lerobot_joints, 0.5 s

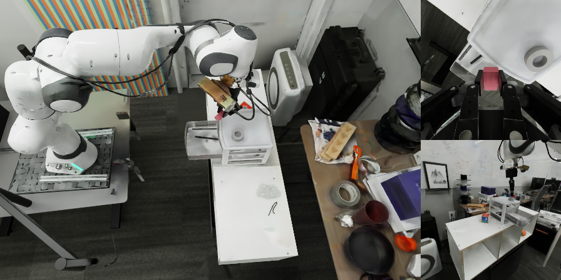R joints -15 26 26 -86 -17 99 -25, 632 32 542, -17 -12 -98, 62 -78 -1, 21. Camera 559 -516 1403, 2 45 -89, 100 -6 -1
{"j1.pos": -15.1, "j2.pos": 26.1, "j3.pos": 25.9, "j4.pos": -86.0, "j5.pos": -17.4, "j6.pos": 98.6, "j7.pos": -25.0, "grip.pos": 25}

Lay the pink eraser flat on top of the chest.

{"j1.pos": -6.8, "j2.pos": 45.1, "j3.pos": 22.3, "j4.pos": -61.6, "j5.pos": -22.4, "j6.pos": 91.2, "j7.pos": -22.6, "grip.pos": 0}
